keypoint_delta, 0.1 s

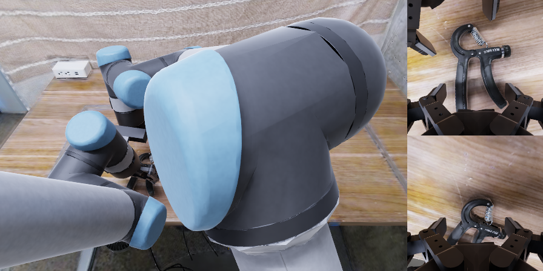R -195 577 480, 7 98 -20, 94 0 35, 85. L -190 588 395, 6 96 29, 98 0 -20, 85. Camera 632, -1 73 69, 100 1 0

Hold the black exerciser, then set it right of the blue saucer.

R501511497500501500500501500 L502508501499499502498499499
